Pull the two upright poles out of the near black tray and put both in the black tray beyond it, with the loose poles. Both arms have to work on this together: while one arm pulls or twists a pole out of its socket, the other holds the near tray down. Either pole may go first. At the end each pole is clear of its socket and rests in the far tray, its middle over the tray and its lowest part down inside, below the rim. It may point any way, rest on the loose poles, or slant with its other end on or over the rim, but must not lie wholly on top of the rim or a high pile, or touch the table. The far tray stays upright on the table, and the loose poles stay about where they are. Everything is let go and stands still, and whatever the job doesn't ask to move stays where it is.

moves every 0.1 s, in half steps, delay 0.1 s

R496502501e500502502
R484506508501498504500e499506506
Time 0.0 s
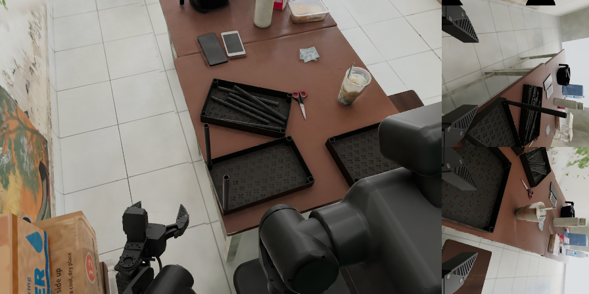C560 R678712394450560563579501561108e678685274 L461713334507556582600501491108e525695237

R465512516500496508500e496514516
R446516526501494513500e492520523
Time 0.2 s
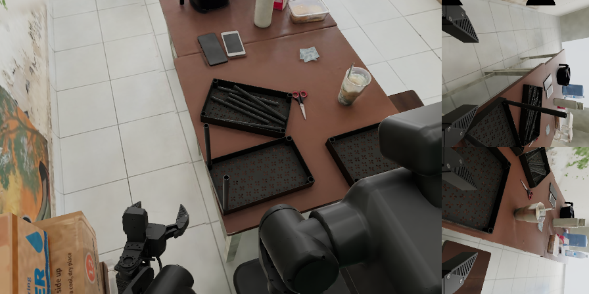C560 R675713395449559563578503562108e677686274 L461713334507556582600501491108e525695237

R430520534501492515500e490526531
R410522540500490518500e489530538
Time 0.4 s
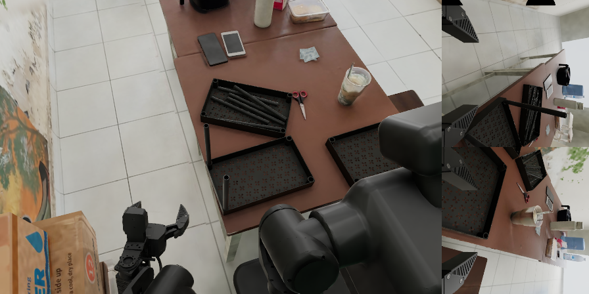C560 R668715399443555561576507564108e676689278 L461713334507556582600501491108e525695237

R391520543501488521500e485534544
R372518545501484523500e480536549
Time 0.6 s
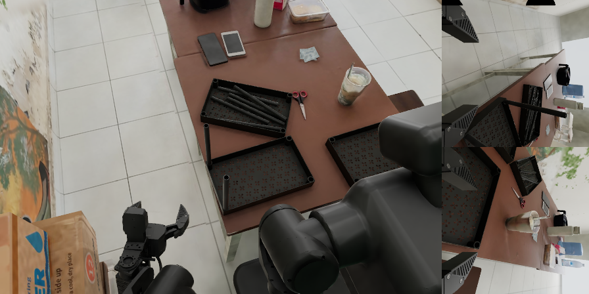C560 R660717402439552560574511566108e675691281 L461713334507556582600501491108e525695237

R355516545501480523500e478538556
R339508543501478523500e476538564
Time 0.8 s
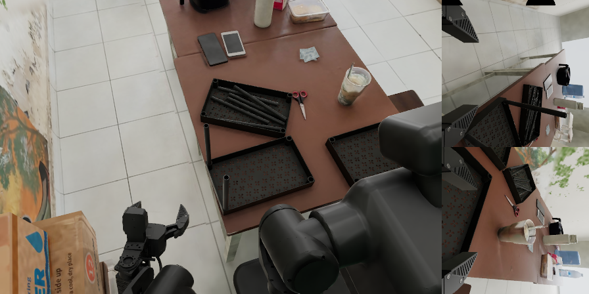C560 R644719408430546555567518572108e673696287 L461713334507556582600501491108e525695237

R325502535501476523500e473536568
R312494526499472520500e470532571
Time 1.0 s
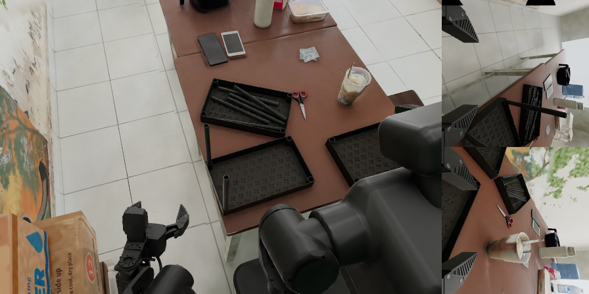C560 R627719411422540549560523577108e670699294 L461713334507556582600501491108e525695237

R303488514500468516500e469530577
R298480502502466515500e466526578
